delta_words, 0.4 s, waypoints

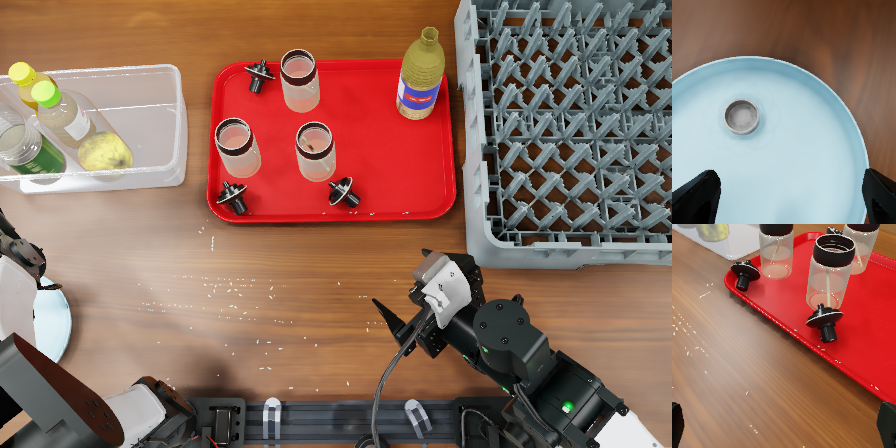R 79 739 161, -63 43 64, 71 -1 70, 94. L -507 799 141, -63 77 -13, -29 -8 95, 71. Camera 889, -2 95 31, 100 2 0

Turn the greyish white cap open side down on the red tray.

R right 0 tipaway 0 open 1 L right 2 down 33 near 29 tipnear 5 ccw 6 tipright 2 open 1
